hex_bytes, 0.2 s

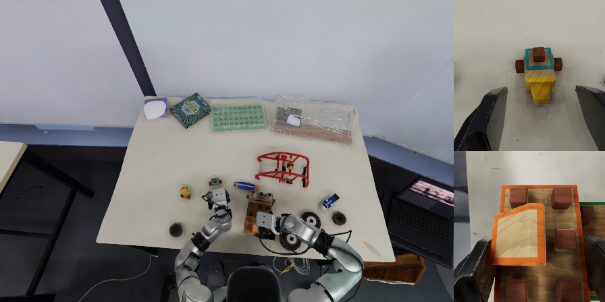R 113 935 179, -64 76 13, 20 0 98, 63. L -46 967 327, -16 50 85, 98 3 17, 57. Camera 1021, 0 88 48, 100 0 0

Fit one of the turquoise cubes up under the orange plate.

8008008008008008006267FA8008157FB8017F649C
